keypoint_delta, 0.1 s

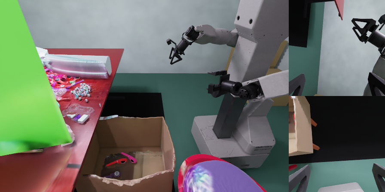R 183 404 1023, -54 84 3, 7 1 100, 89. L 354 418 754, -48 22 85, -6 -98 21, 89. Base. Camera 633, 0 56 83, 100 0 0

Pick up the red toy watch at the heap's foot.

R500500500 L500500500500500500500500500 B509497502
